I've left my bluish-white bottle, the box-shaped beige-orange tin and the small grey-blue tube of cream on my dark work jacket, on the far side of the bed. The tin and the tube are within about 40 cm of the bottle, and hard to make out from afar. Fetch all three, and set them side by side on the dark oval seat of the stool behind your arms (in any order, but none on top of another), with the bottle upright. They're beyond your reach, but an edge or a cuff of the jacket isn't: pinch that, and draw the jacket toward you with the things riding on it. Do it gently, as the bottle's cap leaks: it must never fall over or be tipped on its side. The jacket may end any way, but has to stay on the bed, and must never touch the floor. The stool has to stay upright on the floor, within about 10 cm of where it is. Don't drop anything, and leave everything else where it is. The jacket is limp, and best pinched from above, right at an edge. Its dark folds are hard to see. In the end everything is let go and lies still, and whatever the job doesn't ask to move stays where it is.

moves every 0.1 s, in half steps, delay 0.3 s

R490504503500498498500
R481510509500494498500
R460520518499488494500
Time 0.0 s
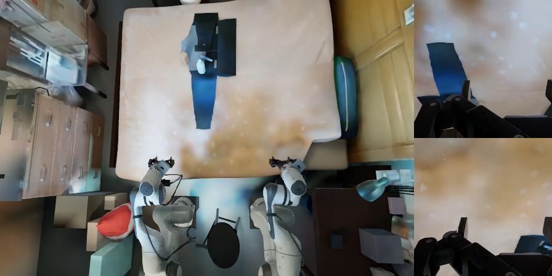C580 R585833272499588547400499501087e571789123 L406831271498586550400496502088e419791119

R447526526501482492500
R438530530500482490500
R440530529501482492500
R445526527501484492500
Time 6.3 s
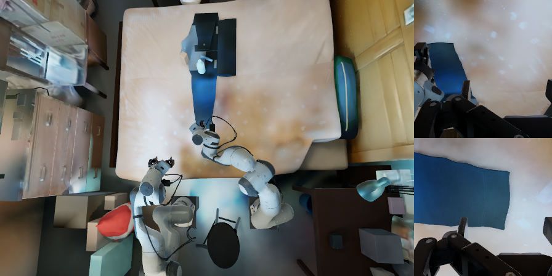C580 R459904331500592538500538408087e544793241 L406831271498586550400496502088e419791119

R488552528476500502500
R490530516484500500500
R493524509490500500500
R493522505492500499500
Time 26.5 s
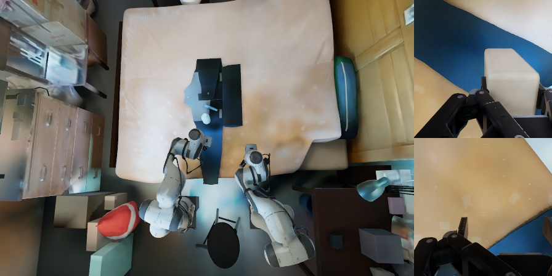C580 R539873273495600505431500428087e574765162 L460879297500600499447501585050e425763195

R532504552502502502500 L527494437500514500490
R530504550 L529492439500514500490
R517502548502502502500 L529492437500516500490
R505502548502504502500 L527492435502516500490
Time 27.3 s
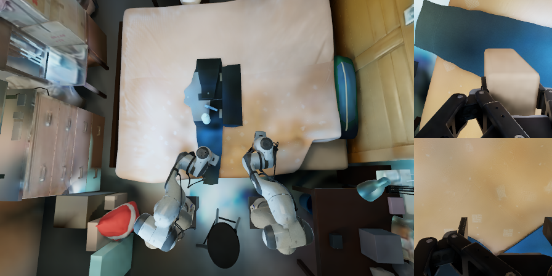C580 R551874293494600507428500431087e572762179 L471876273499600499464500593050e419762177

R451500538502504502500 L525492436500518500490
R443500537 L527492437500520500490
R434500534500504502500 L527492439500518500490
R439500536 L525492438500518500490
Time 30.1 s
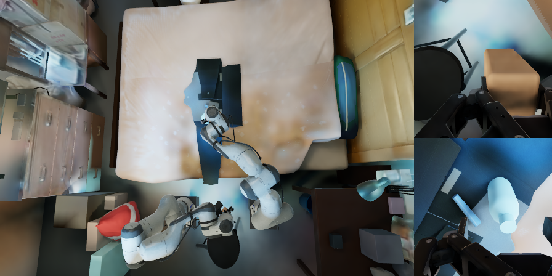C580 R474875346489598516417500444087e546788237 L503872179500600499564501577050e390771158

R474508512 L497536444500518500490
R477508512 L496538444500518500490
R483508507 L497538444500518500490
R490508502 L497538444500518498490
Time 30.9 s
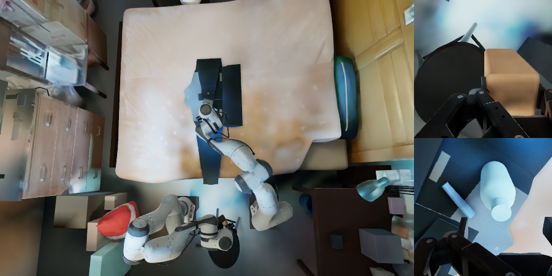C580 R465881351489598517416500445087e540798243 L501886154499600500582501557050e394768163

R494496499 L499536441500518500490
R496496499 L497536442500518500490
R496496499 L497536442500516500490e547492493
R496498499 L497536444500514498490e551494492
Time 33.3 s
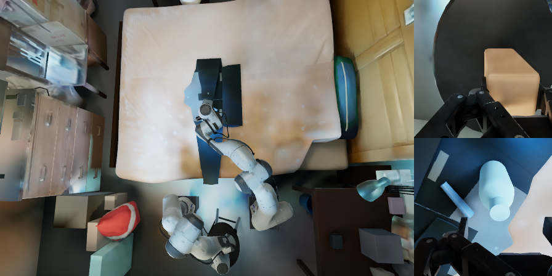C580 R464881351489598517416500445087e540798243 L498922111500600501599500517050e454770172

hold
hold
hold
L500504498
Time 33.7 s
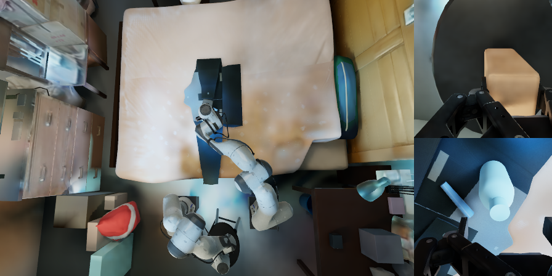C580 R464881351489598517416500445087e540798243 L498923111499600501599501517050e456771172

L500508498
L500512498
L500510498
L500510500
L500510500
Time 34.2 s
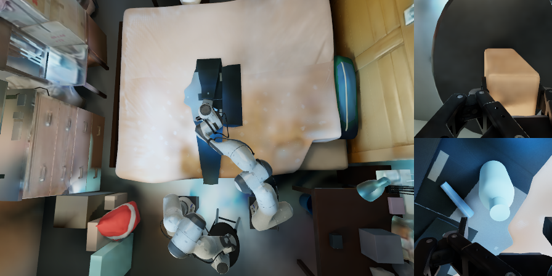C580 R464881351489598517416500445087e540798243 L498924110500600500599500516050e457771172

L500510498
L502510498
L502510498
L500510498
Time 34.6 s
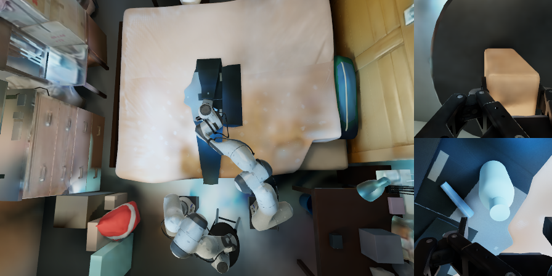C580 R464881351489598517416500445087e540798243 L497926111500600500599500516050e459772172

L500510498
L502510498
L502512500
L500500500
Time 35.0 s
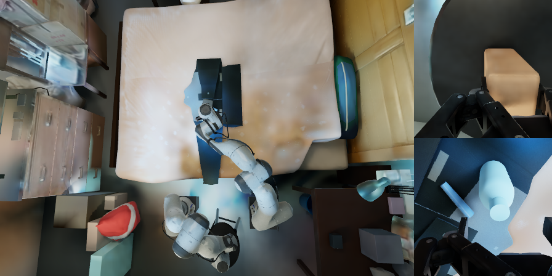C580 R464881351489598517416500445087e540798243 L497928110499600500599500516050e461774172

L500500500
hold
hold
hold
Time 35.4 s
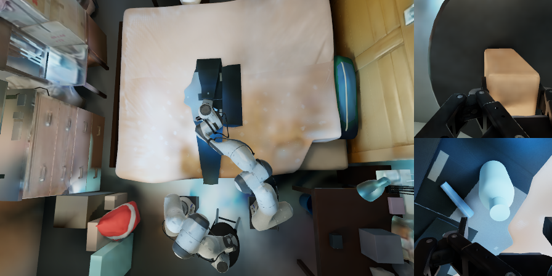C580 R464881351489598517416500445087e540798243 L498928110500600501599500517050e461774171

R500508502 L500498498500500500528
R499518504 L500496498500500500528
R497538507500502500491 L500496500500500500528
R496550511500502500491 L498496502500500500520
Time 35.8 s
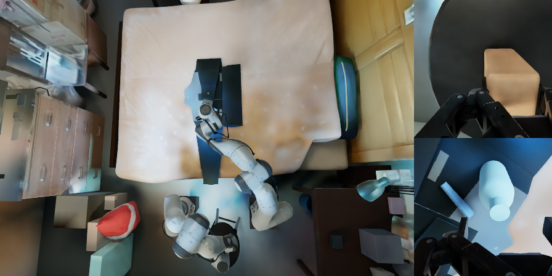C580 R464881351489598517416500445087e540799243 L498928110500600500599500517050e461774172

R494552513502500500486 L499496504500500500511
R494546513502500500493 L498496502
R495532509500500500493 L498492502
R497520509 L498488502
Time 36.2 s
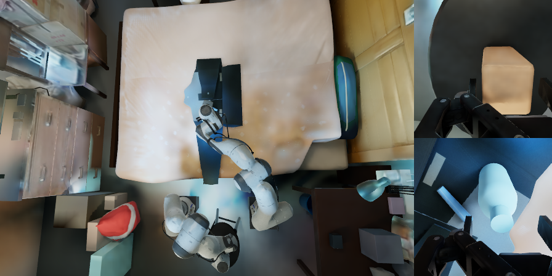C580 R464889352489598517416499446077e539801245 L498928110500600500599500517076e461773172

R497506507502500498460 L498474502
R498502502502500498460 L498462502
R500500502500500498460 L497452509
R501500504500502500465 L498448514502498500500
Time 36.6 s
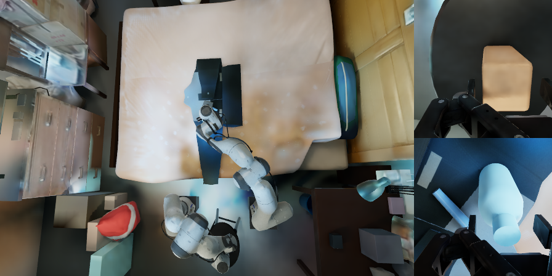C580 R463895354488598517416499445068e538805247 L498926110500600500599500517077e458772172

R501500504500500500474 L500450528500492500504
R498502500500500500481 L499452535500490500500
R498496500500500500481 L499460549500488500507
R498490500500500500481 L502464552500486500500
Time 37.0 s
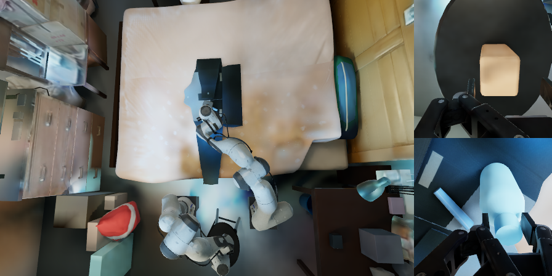C580 R463895354489598517416500446041e538805247 L498916111500600500598500518078e445767171

R500474500 L504470556498486500506
R502458500 L505472562498484500500
R506436497 L505472562498482500500
R507428491 L503470560500482498500
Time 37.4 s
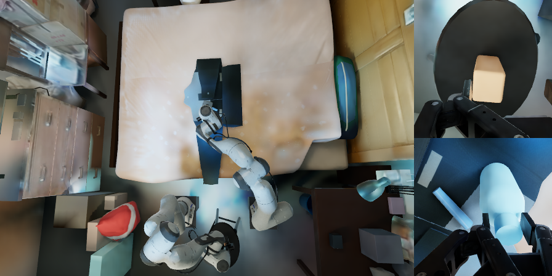C580 R463895354489598517416500445040e538805247 L499909119500600500596500527085e425764163

R507432491 L505470560498482498500
R509442491 L503472562498482500500
R507462493 L505472562498482500500
R505472495 L505470560500482500500
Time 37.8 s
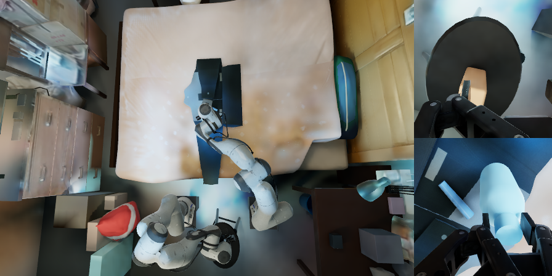C580 R463883353489598517416500445040e539801245 L501902134501600499591500541087e411765162

R504486497 L503470562500482498500
R502490500 L503470562500482498500
R502494500 L505472562498480500500
R502494500 L505472560498480500500
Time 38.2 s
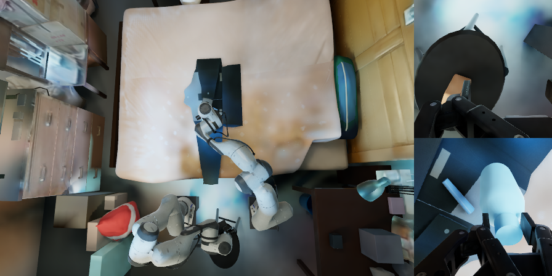C580 R464876352489598517416500445040e540798243 L502896146501600498585500553087e403766161

R502494500 L507470562500480500500
R502492500 L505470562500480500500
R502494500 L503470562500480500500
L505472560500482498500
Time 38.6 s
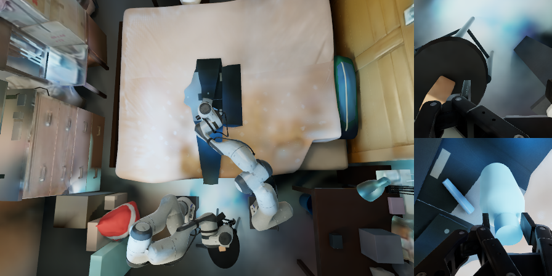C580 R464876352489598517416500445040e540798243 L504891157502600497577500564087e398768160

L501482536500488500500
L500486528500490500500
L503486530500490500500e500506486
L503484536500490500500e500506484
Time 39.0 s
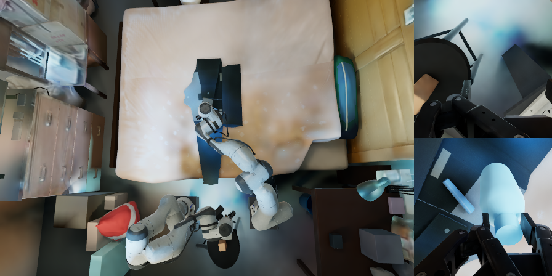C580 R464876352489598517416500445040e541797243 L505885171504600497566500575087e395770157

L500488524500492500500
L502492514500494500500
L500492514500494500500
L500492516
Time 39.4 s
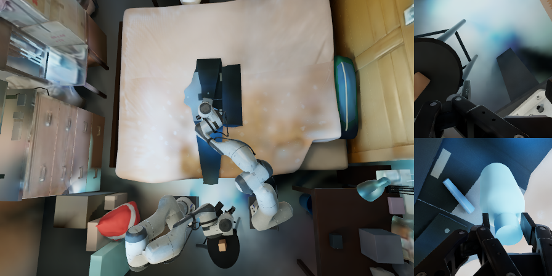C580 R464876352489598517416500445040e541797243 L506882177504600497561500579087e395771155

L500492516502496500500
L500492514502496500500
L498492514500494500500
L498492514
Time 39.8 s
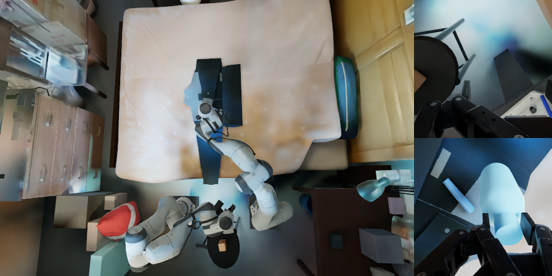C580 R464876352489598517416500445040e541797243 L506881179504600497558500581087e396771154

L500496510
L499498504
hold
hold
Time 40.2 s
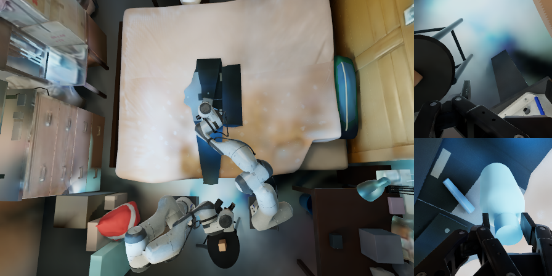C580 R464876352489598517416500445040e541797243 L506879182505600497556500583087e396771154

R507498493
R514496488
R530494471500496500490
R543492461
R551492452500494500490 L499498506500498500500
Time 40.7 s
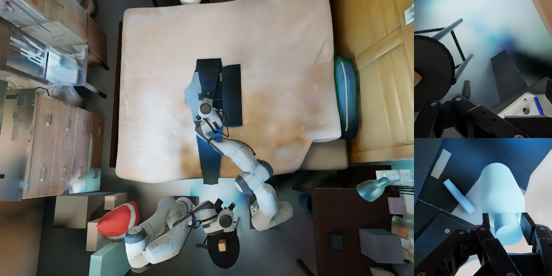C580 R465875351489598517416500445040e542796242 L506879182505600497556500583087e396771154

R553492451500494500490 L496498513
R546494457500496500490 L496498515
R546494457500494500490 L493498523502498500500
R548492454500494500490 L491496534
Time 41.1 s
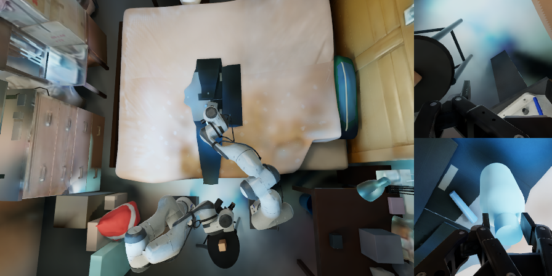C580 R474873343488598516418500442040e548786235 L506879183505600497555500583087e396771154

R550490454500496502490 L490496538
R552490454502496502490 L487496545500498498500
R550492454500494502490 L486494555
R548492454500494500490 L485494559502498498500
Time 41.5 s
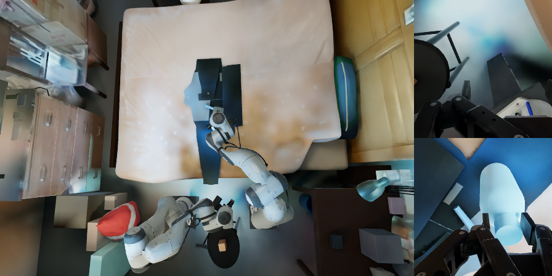C580 R484872334488598516421500439040e554777226 L505879188505600498554499584087e395771153

R548490456 L485494561
R550490454500496500490 L483494563502498500500
R550492454500494500490 L482492567502496500500
R548490456500494502490 L481494564502496500500
